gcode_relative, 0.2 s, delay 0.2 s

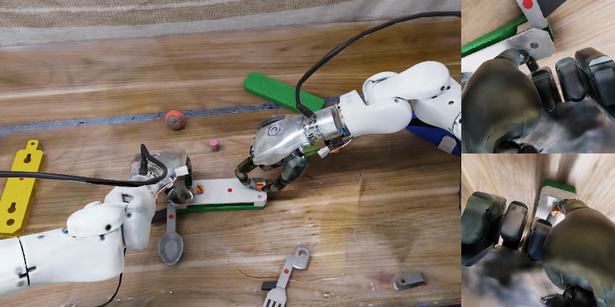R 518 -88 44, -20 24 -95, -49 -86 -11, 9, tips -5 -150 240, -7 -167 241, 5 -144 145, 30 -140 147, 46 -147 132. L 546 40 37, 5 -26 -96, 99 14 1, 0, tips -39 160 225, -40 168 225, -22 150 141, 1 149 140, 15 160 128. Camera 29 42 881, 57 -9 -82, -15 -99 0

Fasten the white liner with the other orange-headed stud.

T1 G91 G1 X0.4 Y0.0 Z-0.3 A0.4 B0.1 C-8.0 S0.0
T2 G91 G1 X0.0 Y-0.6 Z0.0
